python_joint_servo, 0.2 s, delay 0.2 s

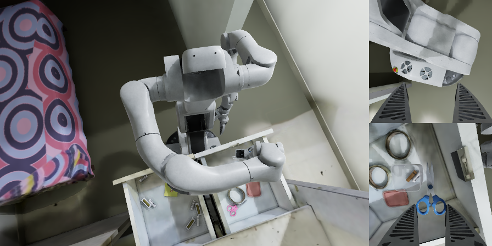R joints 19 11 -96 -86 -37 62 41, 42 250 147, 6 23 -97, -98 22 -1, 70. L joints 155 -4 -4 -111 72 -6 -22, -214 184 -268, 37 -15 -92, -90 -31 -31, 119. Base. Camera 20 -102 1055, -23 3 -97, 14 99 0
right.servo_j([0.330, 0.193, -1.681, -1.492, -0.648, 1.090, 0.707])
right.gripper.move(0.070)
left.servo_j([2.697, -0.064, -0.065, -1.934, 1.261, -0.113, -0.378])
left.gripper.move(0.119)
base.move(0.000, 0.000, 0.000)

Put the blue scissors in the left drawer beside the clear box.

right.servo_j([0.176, 0.245, -1.684, -1.440, -0.986, 1.138, 0.517])
right.gripper.move(0.029)
